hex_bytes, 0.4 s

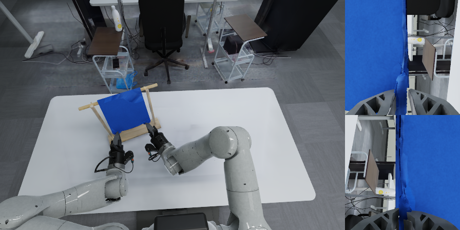R -129 810 383, -60 4 80, -1 -100 5, 9. L -278 809 324, -13 9 99, 3 100 -8, 9. Camera 1033, 0 88 47, 100 0 0

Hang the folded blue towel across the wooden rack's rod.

80D7E57FF80C80380CFFF7FC7FE801810810810FFF
